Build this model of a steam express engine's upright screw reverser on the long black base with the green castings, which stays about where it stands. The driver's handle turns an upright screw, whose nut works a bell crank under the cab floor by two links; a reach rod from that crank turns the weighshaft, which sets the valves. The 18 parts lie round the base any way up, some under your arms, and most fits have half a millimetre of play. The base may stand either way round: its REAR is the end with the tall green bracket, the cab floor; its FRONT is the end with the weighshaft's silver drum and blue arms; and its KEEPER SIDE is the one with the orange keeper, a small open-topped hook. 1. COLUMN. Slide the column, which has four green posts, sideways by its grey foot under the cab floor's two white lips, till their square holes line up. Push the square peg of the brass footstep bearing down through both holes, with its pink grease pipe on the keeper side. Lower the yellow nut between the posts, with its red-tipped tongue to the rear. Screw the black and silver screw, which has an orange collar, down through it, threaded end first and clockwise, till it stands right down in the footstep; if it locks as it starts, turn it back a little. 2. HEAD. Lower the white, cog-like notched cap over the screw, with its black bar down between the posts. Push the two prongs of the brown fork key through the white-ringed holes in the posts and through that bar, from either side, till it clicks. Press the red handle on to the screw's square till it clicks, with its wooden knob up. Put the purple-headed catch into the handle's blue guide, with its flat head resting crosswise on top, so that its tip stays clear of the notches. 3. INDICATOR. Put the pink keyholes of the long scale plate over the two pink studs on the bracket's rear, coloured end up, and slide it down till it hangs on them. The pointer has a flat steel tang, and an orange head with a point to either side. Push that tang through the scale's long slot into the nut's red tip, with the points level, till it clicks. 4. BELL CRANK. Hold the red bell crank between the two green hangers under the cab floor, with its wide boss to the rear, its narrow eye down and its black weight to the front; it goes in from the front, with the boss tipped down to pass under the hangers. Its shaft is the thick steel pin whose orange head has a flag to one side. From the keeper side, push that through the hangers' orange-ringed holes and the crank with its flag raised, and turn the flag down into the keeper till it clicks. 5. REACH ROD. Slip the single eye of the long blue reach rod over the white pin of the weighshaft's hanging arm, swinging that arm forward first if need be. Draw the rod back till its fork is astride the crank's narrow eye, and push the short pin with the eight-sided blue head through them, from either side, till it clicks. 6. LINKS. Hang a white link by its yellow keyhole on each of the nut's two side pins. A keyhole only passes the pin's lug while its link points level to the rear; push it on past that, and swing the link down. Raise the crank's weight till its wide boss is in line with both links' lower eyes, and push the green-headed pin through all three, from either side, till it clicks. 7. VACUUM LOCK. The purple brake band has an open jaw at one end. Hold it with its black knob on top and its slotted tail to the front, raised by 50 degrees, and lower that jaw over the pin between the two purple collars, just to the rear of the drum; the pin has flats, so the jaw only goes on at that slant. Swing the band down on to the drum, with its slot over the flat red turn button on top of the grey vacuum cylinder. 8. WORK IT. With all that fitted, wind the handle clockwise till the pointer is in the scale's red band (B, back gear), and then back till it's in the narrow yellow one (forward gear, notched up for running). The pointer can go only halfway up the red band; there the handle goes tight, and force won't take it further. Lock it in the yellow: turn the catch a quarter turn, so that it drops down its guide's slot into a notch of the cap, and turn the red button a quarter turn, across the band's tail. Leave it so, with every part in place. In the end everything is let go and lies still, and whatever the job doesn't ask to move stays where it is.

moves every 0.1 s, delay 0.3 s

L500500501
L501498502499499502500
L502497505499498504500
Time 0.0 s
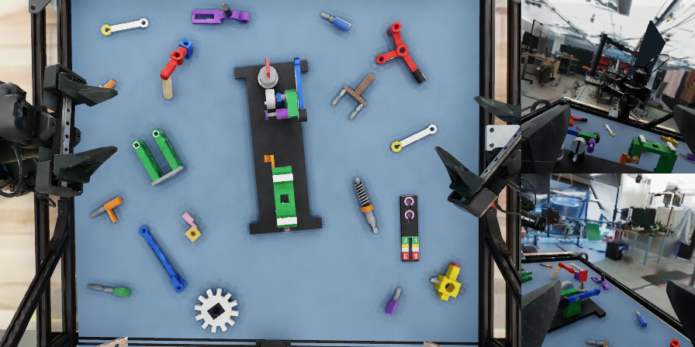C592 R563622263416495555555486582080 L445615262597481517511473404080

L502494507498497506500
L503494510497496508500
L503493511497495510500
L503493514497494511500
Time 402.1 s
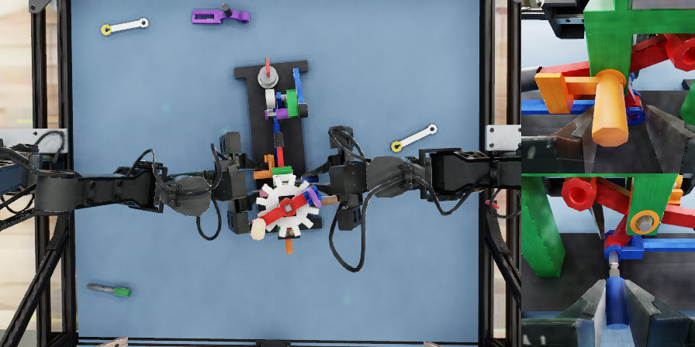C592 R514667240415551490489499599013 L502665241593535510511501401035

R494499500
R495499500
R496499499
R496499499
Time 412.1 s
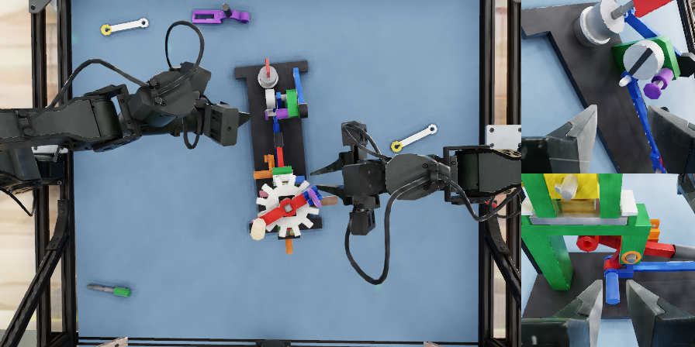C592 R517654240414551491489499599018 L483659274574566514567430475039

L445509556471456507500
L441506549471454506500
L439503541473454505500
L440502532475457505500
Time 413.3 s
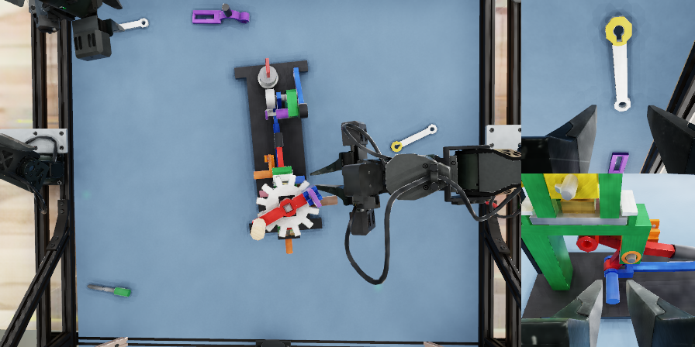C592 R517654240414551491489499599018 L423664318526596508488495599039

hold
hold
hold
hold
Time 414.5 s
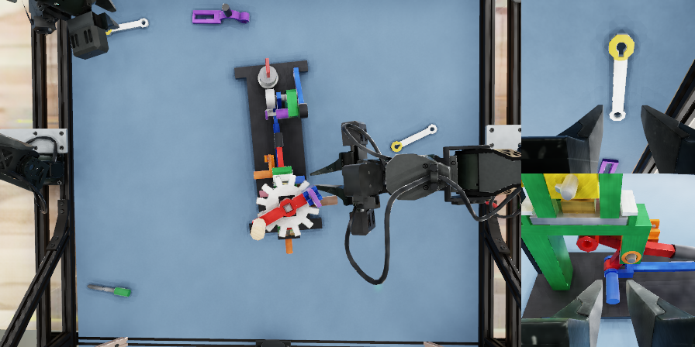C592 R517654240414551491489499599018 L421665319526596507481498598029

L501506500
L502507500
L502506500
L501505500
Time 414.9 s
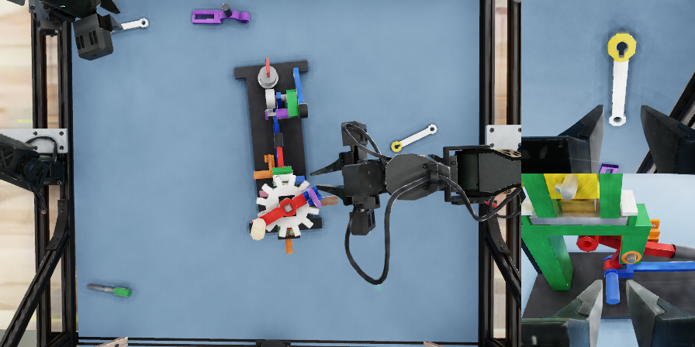C592 R517654240414551491489499599018 L422668319526596507481498598029

L501505500
L501506500
L501505500
L502505500
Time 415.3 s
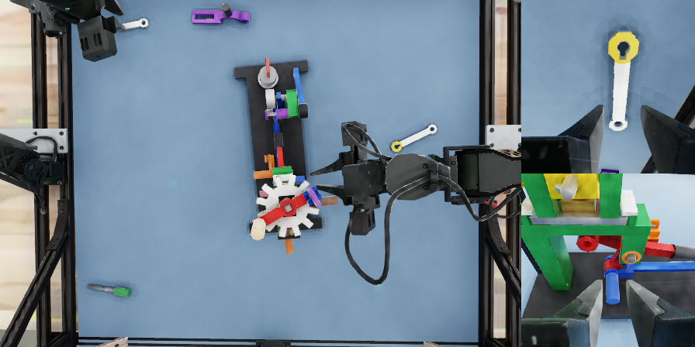C592 R517654240414551491489499599018 L422670319526596507481498598029

L502504500
L501505500
L501504500
L501505500
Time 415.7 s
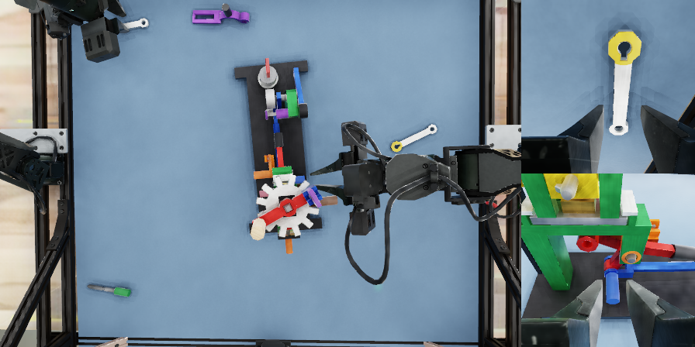C592 R517654240414551491489499599018 L423672319526596507481498598029

L501506500
L501505500
L501503499
hold
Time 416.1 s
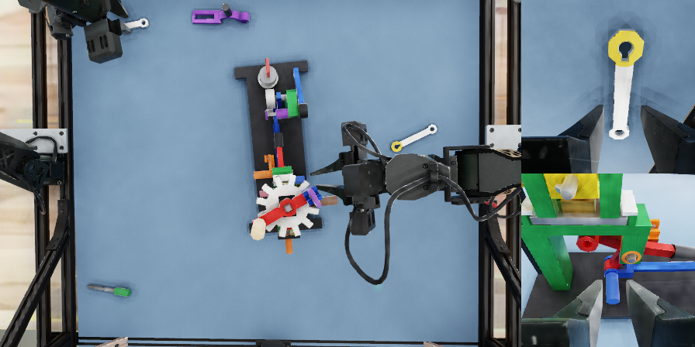C592 R517654240414551491489499599018 L423674320526596507481498598029

hold
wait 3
L500500500500501500472
L500500500500501500472
L500500500500500500484
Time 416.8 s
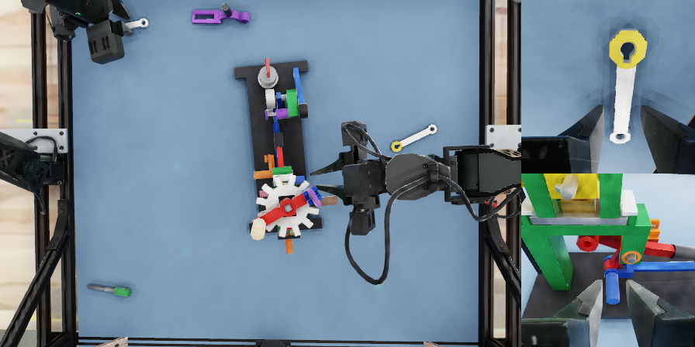C592 R517654240414551491489499599018 L424675319526596507481498598029

L500500500500500500490
L500500500500500500490
L500500500500500500490
L500489500
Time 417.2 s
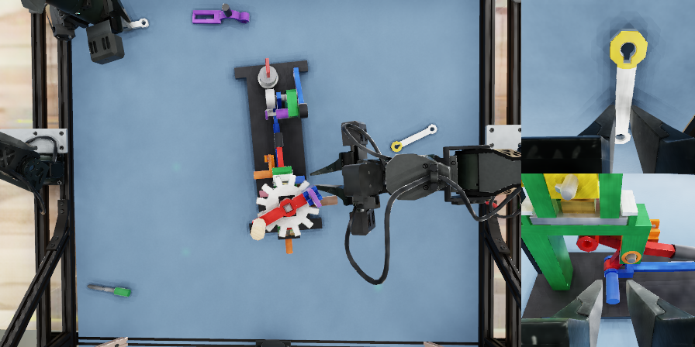C592 R517654240414551491489499599018 L424675319526596506482498598011

L499477499
L501470500
L500471500
L501483501
L500494499
L500500500
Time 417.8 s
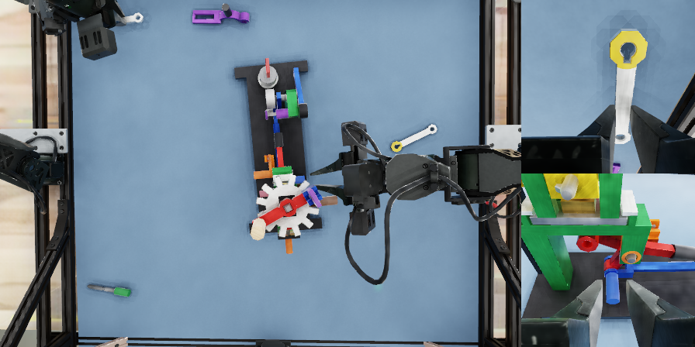C592 R517654240414551491489499599018 L424666319526596506482499598011

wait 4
R501498500
R502490498500499506500
R506482497499499512500
R510474496499498517500
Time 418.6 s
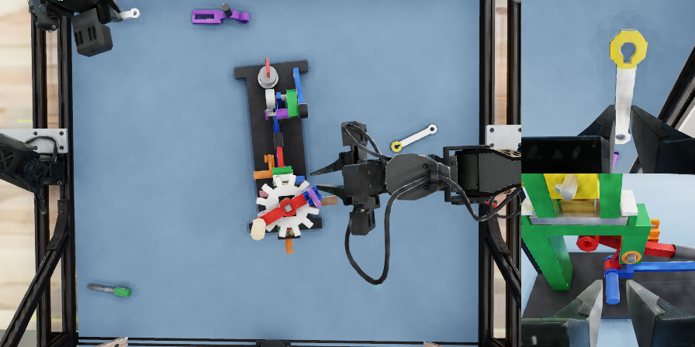C592 R517654240414551491489499599018 L424664319526596506482498598011

R513471496499498518500
R515469495499498519500
R517471496498499518500
R516477497499499515500
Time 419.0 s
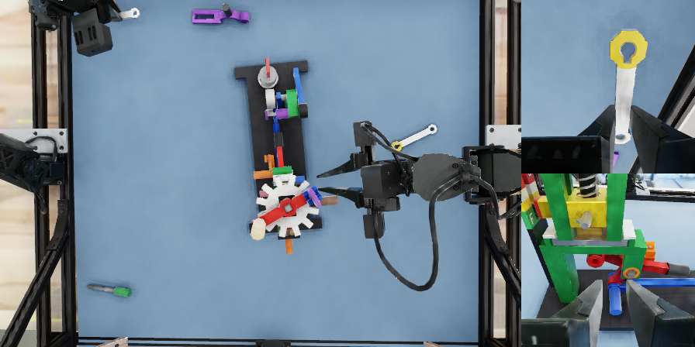C592 R520647239407535488487499599018 L424664319526596507482498598011

R511486498499499510500
R504493499500499504500
R501498500
hold
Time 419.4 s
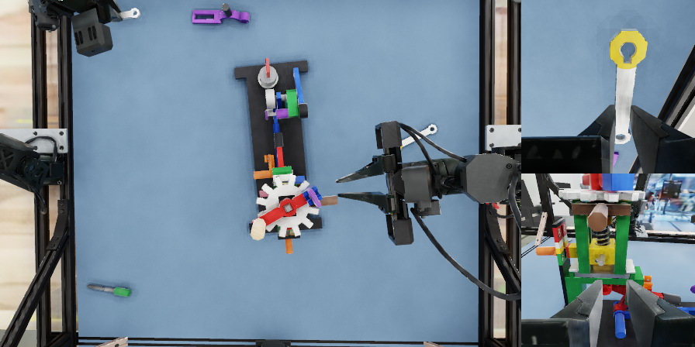C592 R525636238402513486485498599018 L424664319526596506482498598011

hold
hold
hold
hold
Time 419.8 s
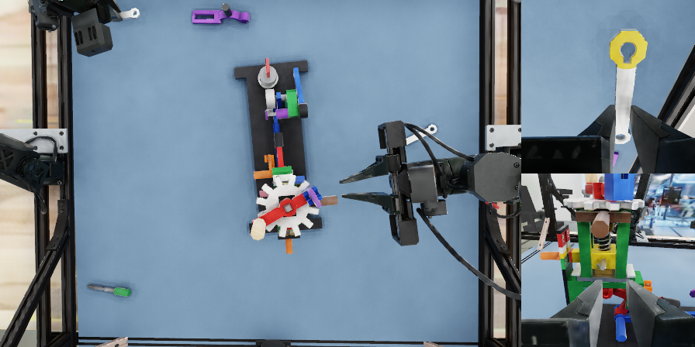C592 R526635238402511485485498599018 L424664319526596506482498598011

hold
L502500500
L508500499503503499490
L516500497506507498490
L523501496508511497490
L530501494510514497490
L537499492513516495490
L542498486515519494490
L547497481516521493490
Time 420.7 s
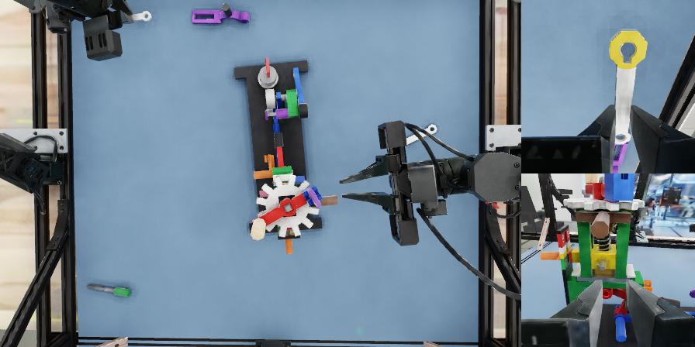C592 R526635238402511485485498599018 L431664318529595511492491599011

L550495476517523491490
L551492470518524490490
L550489463519525489490
L548486456519525487490
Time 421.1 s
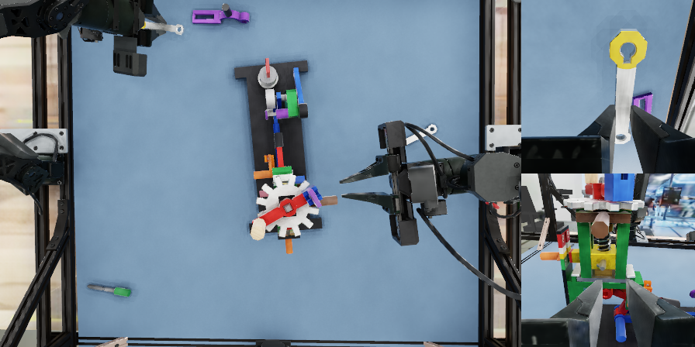C592 R526635238402511485485498599018 L448663313542588521517470594011

L545484450518525486490
L541481445518525485490
L534480441518525485490
L528478439516524484490
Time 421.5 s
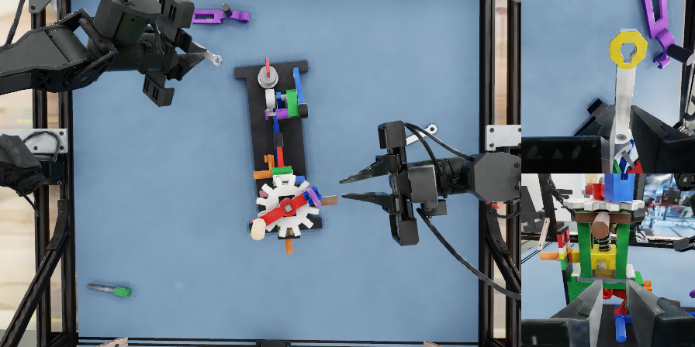C592 R526635238402511485485498599018 L469659298563574524539443572011

L521477439515522484490
L514477441513520484490
L507478444511518484490
L502480448509516485490
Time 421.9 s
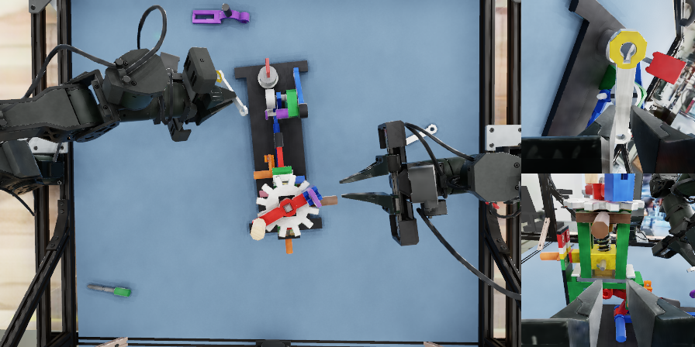C592 R526635238402511485485498599018 L482651274583553514544420541011

L498482453508514487490
L496483460507512488490
L495487469505510490490
L495490478504507493490
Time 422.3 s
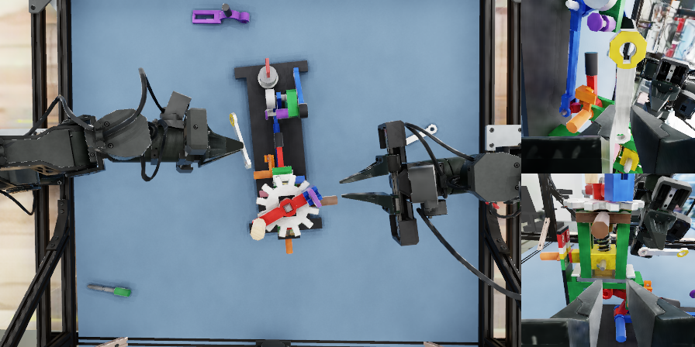C592 R526635238402511485485498599018 L486642252594534499533408518011

L496494488502504496490
L498497495
hold
hold
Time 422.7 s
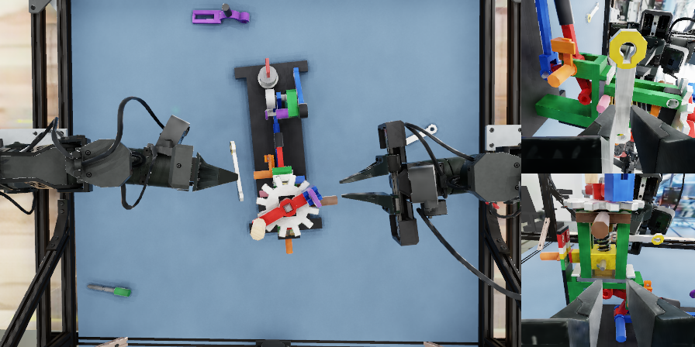C592 R526635238402511485485498599018 L484637241597522489523403508011

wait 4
L502500498
L508500491502501497490
L514500481503502494490
L518499473503502491490
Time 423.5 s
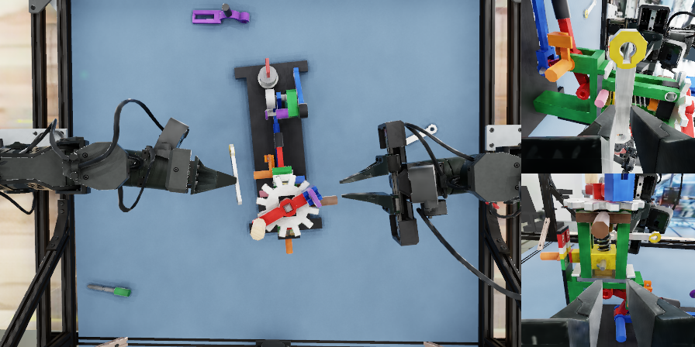C592 R526635238402511485485498599018 L484637240597521488522403508011

L518501467503502490490
L515502465503502489490
L510503466502503490490
L505504472501502492490
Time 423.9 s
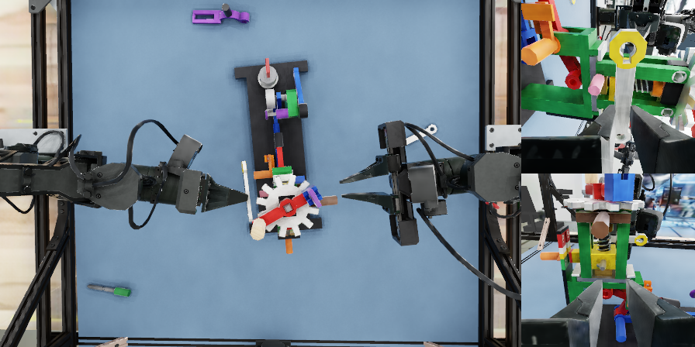C592 R526635238402511485485498599018 L490637232598514486514401504011

L503503483500501495490
L501501493
hold
hold
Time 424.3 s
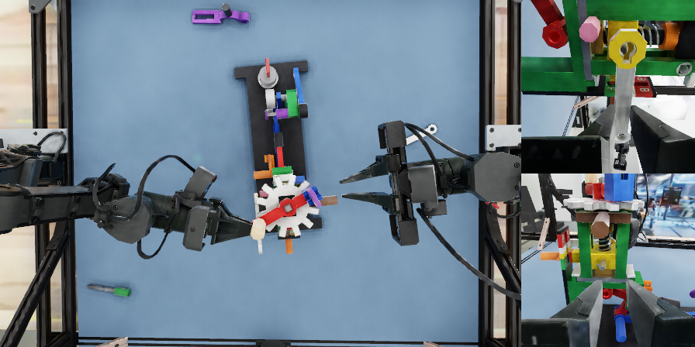C592 R526635238402511485485498599018 L494638220598502483502400500011

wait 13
L502501500
L504500501
L505500500
L505499501
L503500501
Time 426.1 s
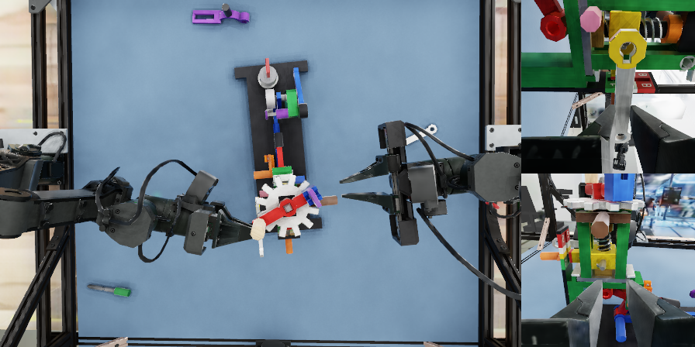C592 R526635238402511485485498599018 L494639219598501483501400500011

L503500500
L504500501
L505499500
L504500500
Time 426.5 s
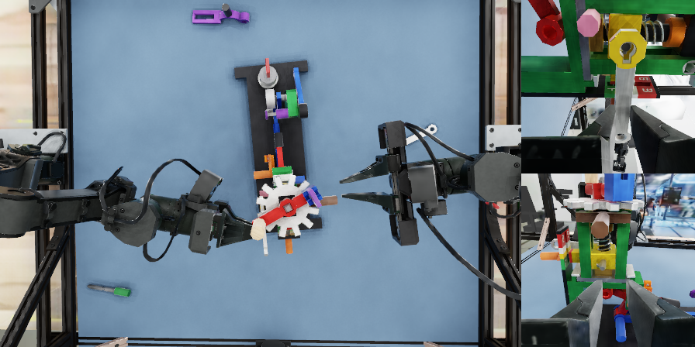C592 R526635238402511485485498599018 L496638219599501483501400501011

L504500500
L504499500
L505499501
L503500501
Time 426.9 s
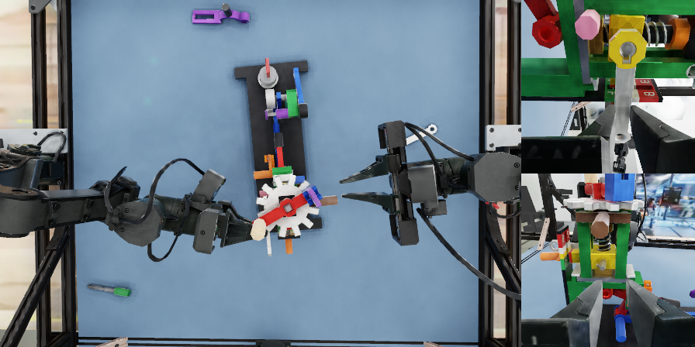C592 R526635238402511485485498599018 L497638219599501483501400501011

L503500501
L504501500
L505500500
L503500500
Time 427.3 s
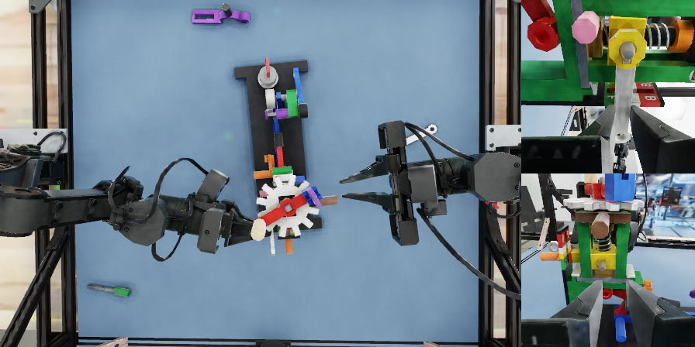C592 R526635238402511485485498599018 L499638219598501483501400501011

hold
hold
hold
hold
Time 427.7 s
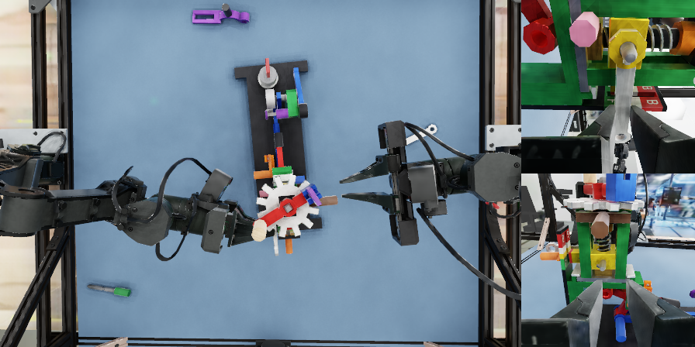C592 R526635238402511485485498599018 L500638219598501483501400501011

hold
L500502500505499500490
L499504501509499501490
L499504500508500501490
L500504501508500501490
L500503501509500500490
L500505500511500501490
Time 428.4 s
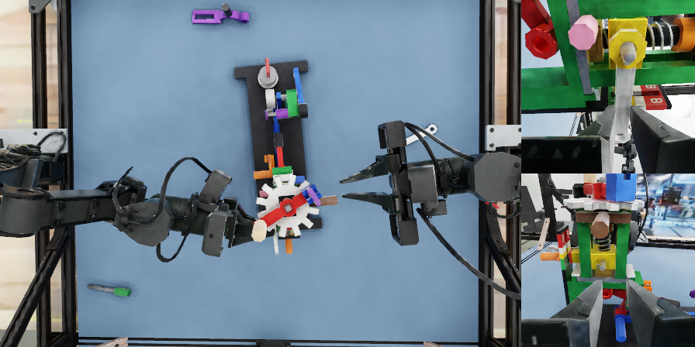C592 R526635238402511485485498599018 L500639219599503483502400493011

L500503501509500500490
L499503501509500500490
L500504501510499501490
L500505501512499501490
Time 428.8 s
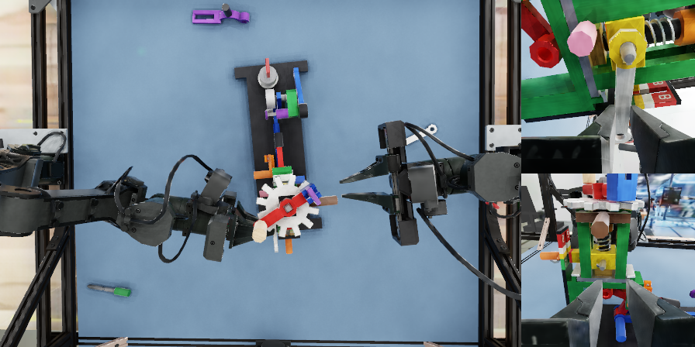C592 R526635238402511485485498599018 L500641220598506483503402481011

L500503502509499500490
L499503501509500500490
L500504501510500501490
L500505502512500501490
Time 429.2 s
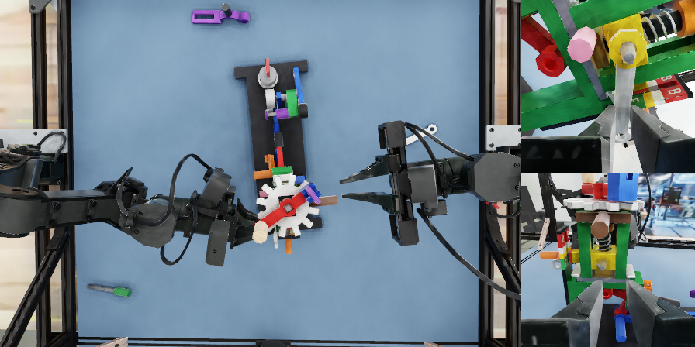C592 R526635238402511485485498599018 L500643220598510485504406467011

L500503502509500501490
L500503502509500500490
L499503501510500501490
L499504502511500501490
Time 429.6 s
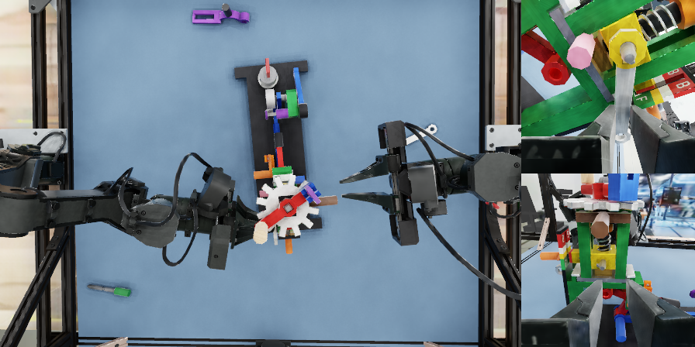C592 R526635238402511485485498599018 L500644221598513487505411454011

L500502501509500500490
L500502502509500500490
L500503502510500501490
L500503503511500501490
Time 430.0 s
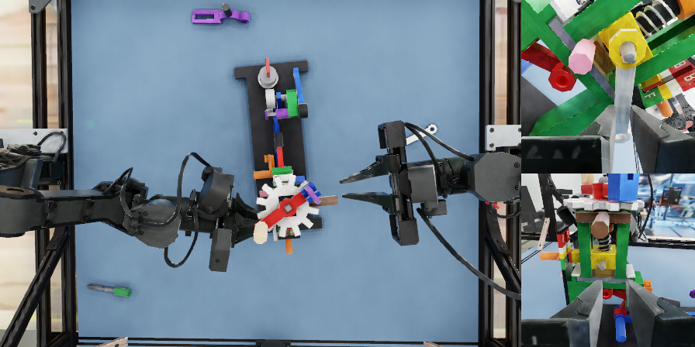C592 R526635238402511485485498599018 L500646222598516488506418442011

L500502503509499501490
L500502502509500500490
L499503503510500501490
L499503504512500501490
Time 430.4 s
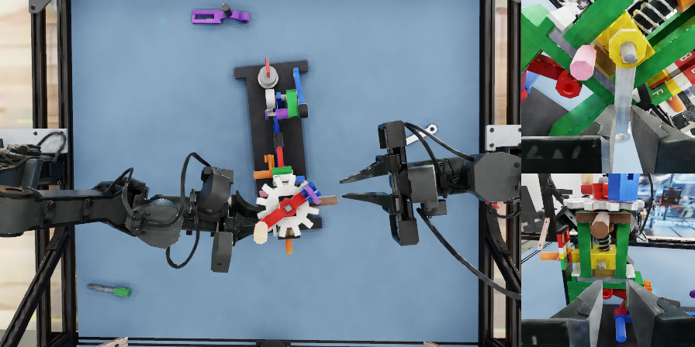C592 R526635238402511485485498599018 L500647223598518490507426433011

L499503503510500501490
L500502503509500500490
L500501503510500500490
L499502504511499501490
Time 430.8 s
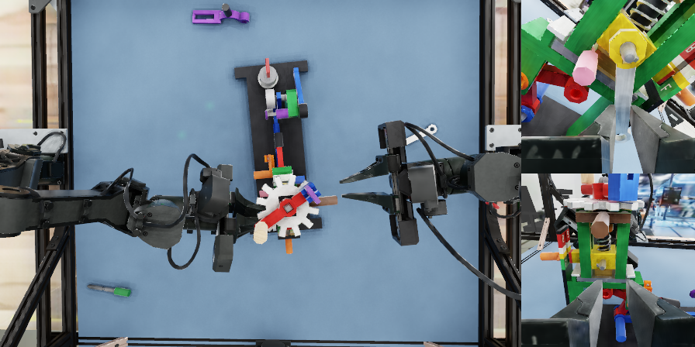C592 R526635238402511485485498599018 L500649224597521494509438422011

L499502503509499501490
L500502503509500501490
L500501504510500501490
L500501504511500501490
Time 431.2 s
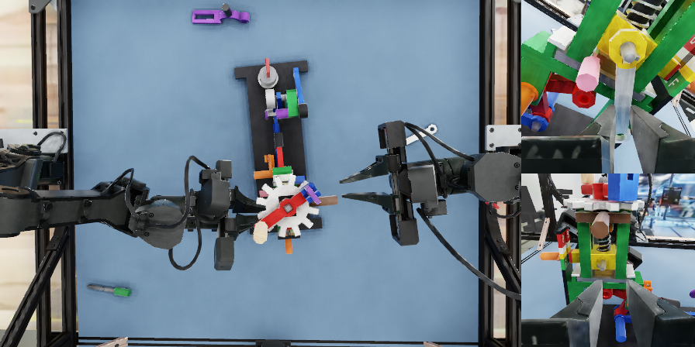C592 R526635238402511485485498599018 L499649225597523497510449414011

L500500503509500500490
L499501503509500500490
L499501504510500501490
L499502504512500501490
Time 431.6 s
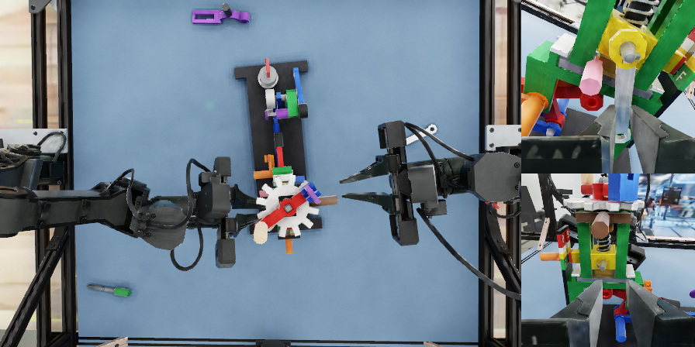C592 R526635238402511485485498599018 L499650227597525500510461408011

L499501504509500501490
L500500504509500501490
L499500503510500501490
L500500504512500500490
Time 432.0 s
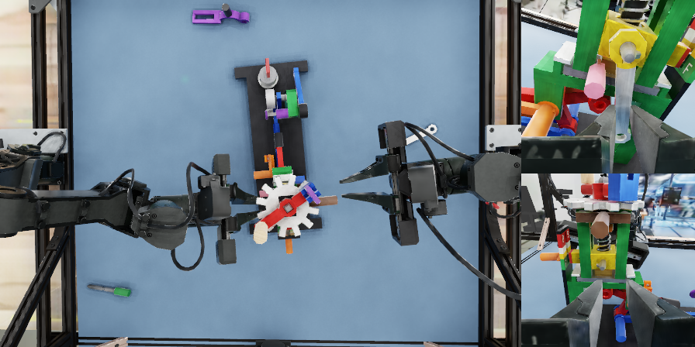C592 R526635238402511485485498599018 L499651229596526504510475404011

L500500504509500500490
L500499504509500500490
L499500504510500501490
L499500503508500501490
